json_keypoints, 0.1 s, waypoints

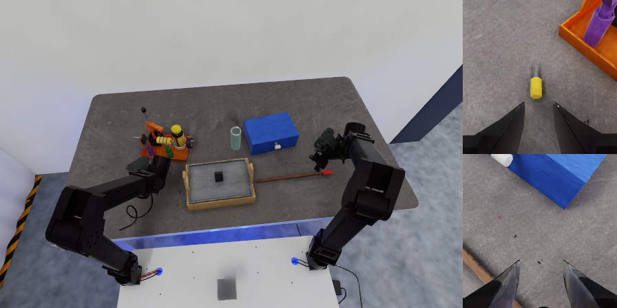R 368 -377 88, 47 33 -82, 71 -69 13, 40. L 344 281 45, 55 42 -72, 61 -79 1, 26. Camera -127 -16 881, 55 -4 -83, -8 -100 -1
{"right": {"points": [310.8, -416.7, 185.5, 346.4, -356.0, 83.8, 388.8, -397.4, 91.4]}, "left": {"points": [278.2, 230.4, 132.2, 358.3, 262.3, 45.5, 329.9, 298.8, 45.1]}}

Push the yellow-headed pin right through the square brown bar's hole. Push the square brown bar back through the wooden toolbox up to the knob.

{"right": {"points": [316.7, -441.9, 188.7, 328.9, -382.0, 81.2, 380.5, -411.1, 87.4]}, "left": {"points": [277.2, 232.2, 131.6, 357.5, 265.7, 45.5, 327.9, 303.0, 45.6]}}
